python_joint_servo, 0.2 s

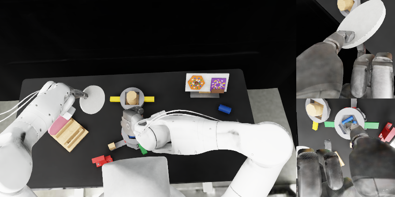R joints 138 -31 -33 121 -109 26 -7, 413 -15 274, 53 -24 -81, -53 -84 -10, 39, tips -59 -67 200, -54 -115 198, -30 -76 98, -10 -80 91, 9 -86 81. L joints 148 -21 -75 89 25 -2 -31, 542 197 271, 3 -57 -82, 40 76 -52, 8, tips -41 87 188, -41 103 188, -25 80 97, -5 82 92, 13 87 82. Camera 69 -34 1240, 41 -3 -91, -10 -99 -2
right.servo_j([2.404, -0.537, -0.579, 2.104, -1.906, 0.449, -0.129])
right.gripper.move(0.039)
right.move_thumb(-0.059, -0.067, 0.200)
right.move_index(-0.054, -0.115, 0.198)
right.move_middle(-0.030, -0.076, 0.098)
right.move_ring(-0.010, -0.080, 0.091)
right.move_little(0.009, -0.086, 0.081)
left.servo_j([2.589, -0.372, -1.303, 1.554, 0.444, -0.040, -0.544])
left.gripper.move(0.008)
left.move_thumb(-0.041, 0.087, 0.188)
left.move_index(-0.041, 0.103, 0.188)
left.move_middle(-0.025, 0.080, 0.097)
left.move_ring(-0.005, 0.082, 0.092)
left.move_little(0.013, 0.087, 0.082)

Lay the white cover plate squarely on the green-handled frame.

right.servo_j([2.324, -0.564, -0.551, 2.107, -1.877, 0.393, -0.124])
right.gripper.move(0.042)
right.move_thumb(-0.059, -0.067, 0.199)
right.move_index(-0.053, -0.115, 0.198)
left.gripper.move(0.000)
